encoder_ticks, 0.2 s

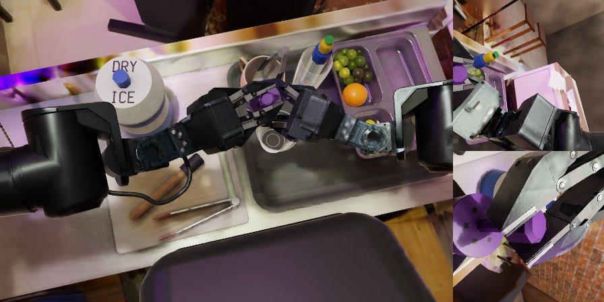R joints 81 -113 -38 -134 -48 -4 -27, 369 -91 200, 61 69 -39, 79 -52 32, 42. L joints -78 50 -98 -137 59 17 14, 336 -86 292, 32 -89 -32, -93 -23 -29, 22. Camera 152 15 821, 22 -4 -98, -20 -98 0
2974,767,1620,520,1505,2000,1746,42,1165,2616,929,494,2715,2242,2208,22

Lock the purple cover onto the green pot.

2974,767,1620,520,1505,2000,1746,24,1170,2615,925,498,2708,2237,2206,5
